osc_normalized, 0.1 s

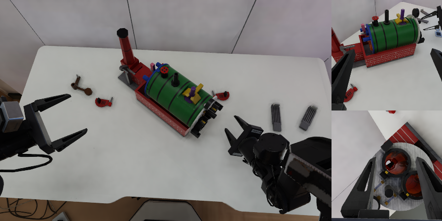R 373 -191 92, 83 29 -48, -56 40 -72, 51. L 320 230 276, 55 -82 -14, -83 -56 -1, 97. Camera 146 11 729, 39 1 -92, 4 -100 0

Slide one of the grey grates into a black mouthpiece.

[-0.034, -0.050, 0.012, -0.029, 0.014, -0.016, -0.04, 0.000, 0.000, 0.000, 0.000, 0.000, 0.000, -0.99]
